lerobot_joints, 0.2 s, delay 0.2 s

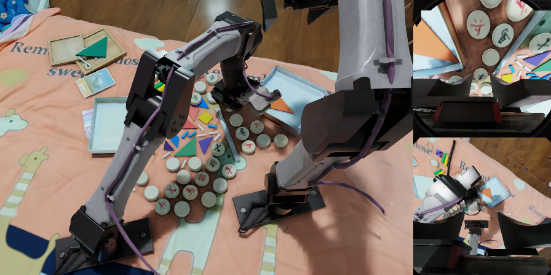R joints -11 86 111 -88 -4 -9, 276 -253 319, 45 -1 -89, -2 -100 1, 87. L joints -49 147 130 -78 18 102, 298 -171 20, -29 -14 -95, -49 87 2, 47. Camera -123 4 716, 43 -11 -90, -24 -97 0
{"right_j1.pos": -11.4, "right_j2.pos": 86.4, "right_j3.pos": 111.2, "right_j4.pos": -88.0, "right_j5.pos": -4.3, "right_j6.pos": -9.5, "right_grip.pos": 100, "left_j1.pos": -49.4, "left_j2.pos": 147.2, "left_j3.pos": 130.5, "left_j4.pos": -78.5, "left_j5.pos": 18.2, "left_j6.pos": 102.0, "left_grip.pos": 55}

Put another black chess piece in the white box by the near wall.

{"right_j1.pos": -11.4, "right_j2.pos": 86.4, "right_j3.pos": 111.2, "right_j4.pos": -88.0, "right_j5.pos": -4.3, "right_j6.pos": -9.5, "right_grip.pos": 100, "left_j1.pos": -49.5, "left_j2.pos": 146.3, "left_j3.pos": 129.9, "left_j4.pos": -78.2, "left_j5.pos": 18.2, "left_j6.pos": 101.9, "left_grip.pos": 0}
